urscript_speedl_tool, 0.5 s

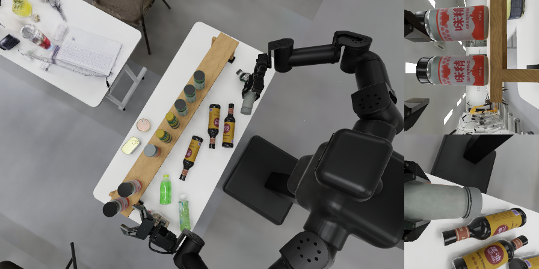R 259 1043 353, -12 86 -50, -97 1 25, 53. L -317 891 -219, -87 0 50, -50 0 -87, 86. Camera 1124, 0 99 14, 100 0 0

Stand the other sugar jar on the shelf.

speedl(in_tool([0.001, 0.000, 0.001, 0.00, 0.00, 0.00]), a=5) # right
rq_move(177) # right
speedl(in_tool([0.000, 0.000, 0.000, 0.00, 0.00, 0.00]), a=5) # left
rq_move(50) # left
